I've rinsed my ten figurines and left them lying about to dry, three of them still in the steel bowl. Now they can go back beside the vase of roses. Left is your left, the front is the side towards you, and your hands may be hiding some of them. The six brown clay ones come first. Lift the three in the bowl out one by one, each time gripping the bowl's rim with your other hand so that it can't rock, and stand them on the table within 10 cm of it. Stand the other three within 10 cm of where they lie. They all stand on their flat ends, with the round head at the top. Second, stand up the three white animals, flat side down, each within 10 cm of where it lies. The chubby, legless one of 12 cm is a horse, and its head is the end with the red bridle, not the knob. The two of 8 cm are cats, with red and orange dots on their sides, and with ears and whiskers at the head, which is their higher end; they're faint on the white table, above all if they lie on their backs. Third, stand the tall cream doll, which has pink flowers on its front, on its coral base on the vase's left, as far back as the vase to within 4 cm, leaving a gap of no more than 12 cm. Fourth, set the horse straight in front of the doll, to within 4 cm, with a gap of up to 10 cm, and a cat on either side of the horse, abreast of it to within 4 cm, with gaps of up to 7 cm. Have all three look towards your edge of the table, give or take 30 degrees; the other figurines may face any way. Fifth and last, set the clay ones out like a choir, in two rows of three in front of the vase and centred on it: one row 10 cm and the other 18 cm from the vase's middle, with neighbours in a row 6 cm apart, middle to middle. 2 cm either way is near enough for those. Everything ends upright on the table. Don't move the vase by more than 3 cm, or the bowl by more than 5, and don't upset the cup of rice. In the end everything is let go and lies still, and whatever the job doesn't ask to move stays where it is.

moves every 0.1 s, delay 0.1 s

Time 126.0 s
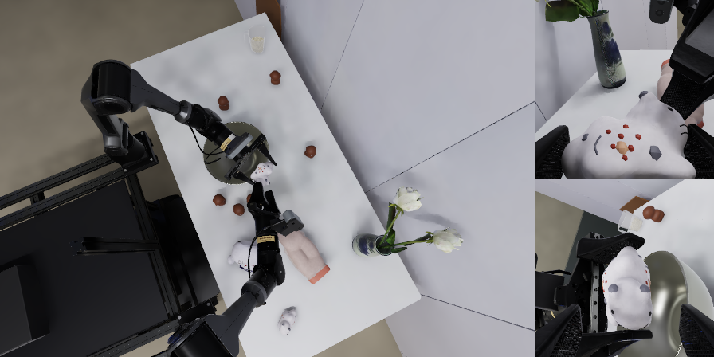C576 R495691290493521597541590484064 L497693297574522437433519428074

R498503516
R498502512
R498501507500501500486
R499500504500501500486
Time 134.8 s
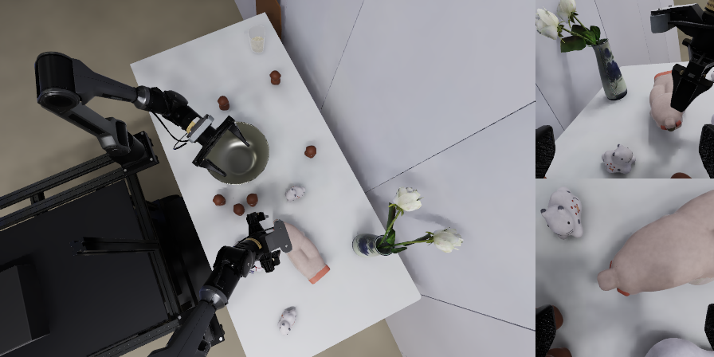C576 R500708257534590529530519407099 L477678305576516437436528429095

R483510466505511514500
R484512469505512515500
R486513473504512515500
R489511478503509513500
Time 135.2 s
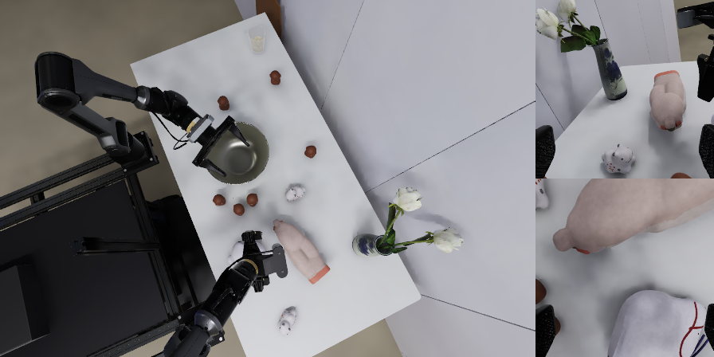C576 R493711245522593530515527405099 L477678305576516437436528429095

R491511481503508512500
R493510484503507511500
R494509487503507510500
R495507490503506508500
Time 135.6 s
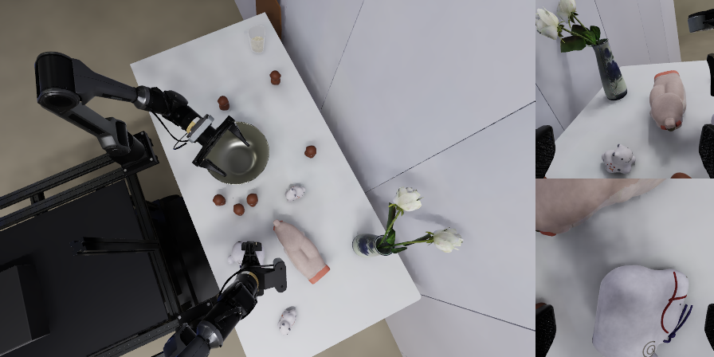C576 R490715239512594532502532405099 L477678305576516437436528429095

R496506491503505506500
R498504494502503504500
R499504495504504505500
R501505494505505507500
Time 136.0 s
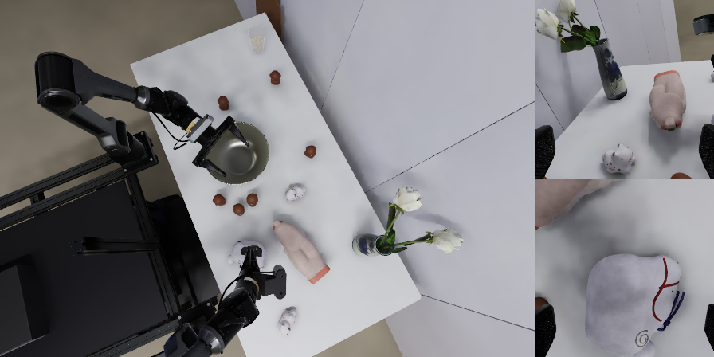C576 R488716237507594534496534406099 L477678305576516437436528429095

R501506493507506509500
R500506493507506509500
R499506496504504506500
R499506497501502504500
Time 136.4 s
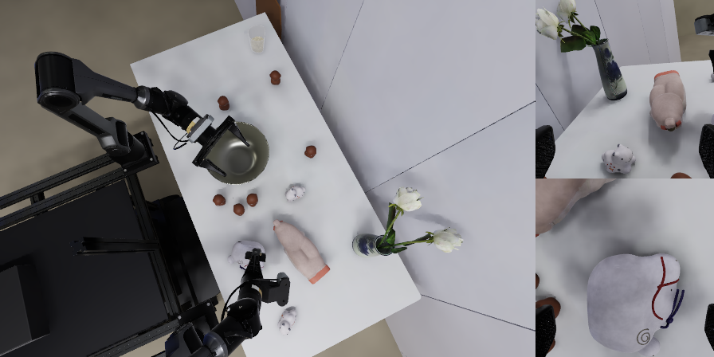C576 R489716235504591541489541410099 L477678305576516437436528429095

R499506498
R500506497
R500505498
R500505498
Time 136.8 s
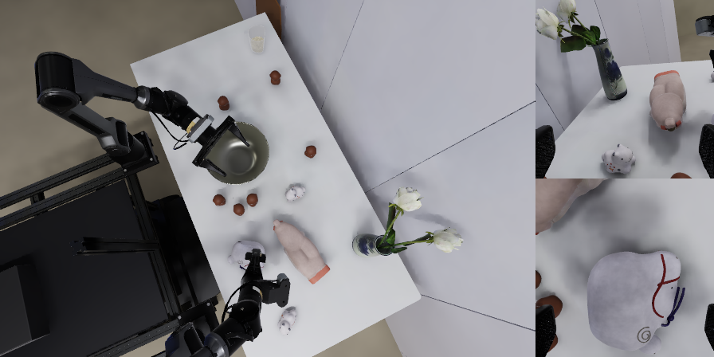C576 R489716235503590542487542410099 L477678305576516437436528429095

R500504498
R500503499
hold
hold
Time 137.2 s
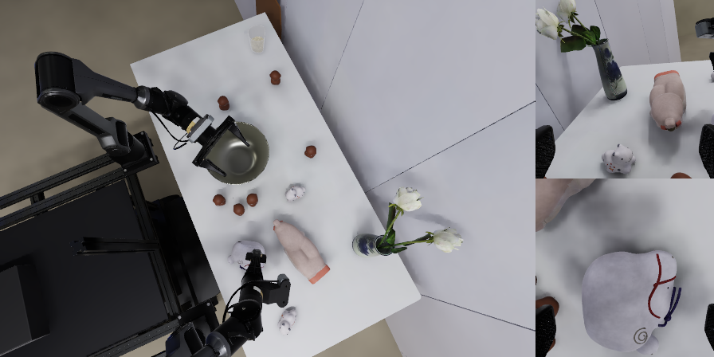C576 R488717234501591542486541410099 L477678305576516437436528429095

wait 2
R502511506
R504522512498500499500
R505524513
R506520513499500497500
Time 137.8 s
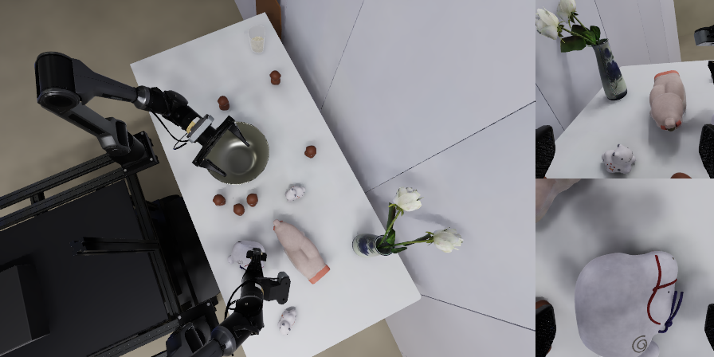C576 R488722236499592540484540410099 L477678305576516437436528429095

R505516510499500497500
R503514508
R503513507
R503512507499500497500
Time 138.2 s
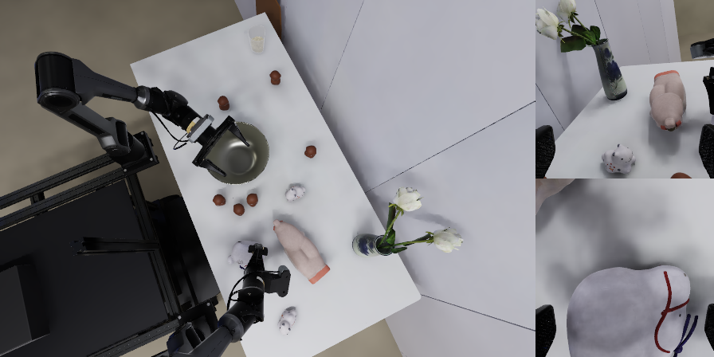C576 R489727239500592539484539409099 L477678305576516437436528429095

R502511506
R502510505
R502506503
R502502502
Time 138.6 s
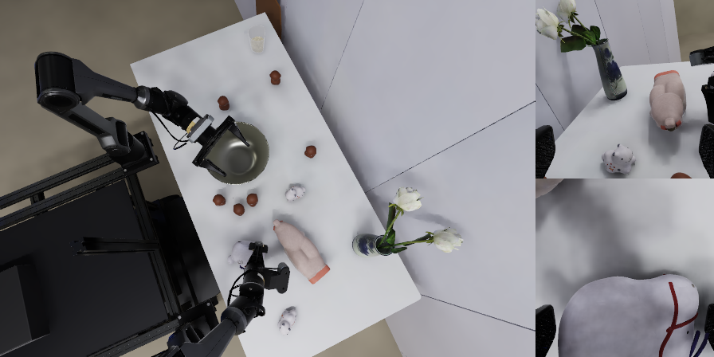C576 R489731240502592538484538409099 L477678305576516437436528429095

R501500502
hold
hold
R501500501499499499460
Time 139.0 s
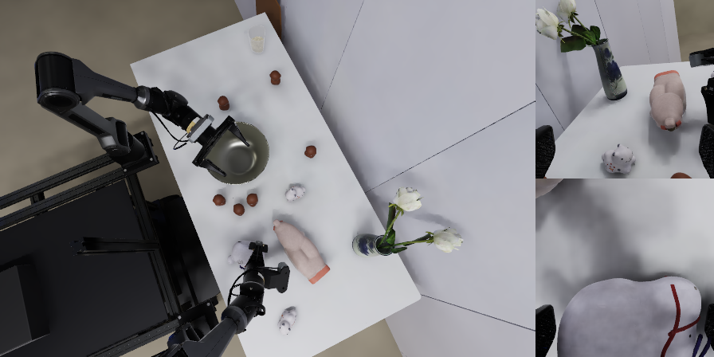C576 R489732241502592538484538409099 L477678305576516437436528429095

R501500501499500499460
R501500500499500499460
R501500500499500499460
R501500500500500499460
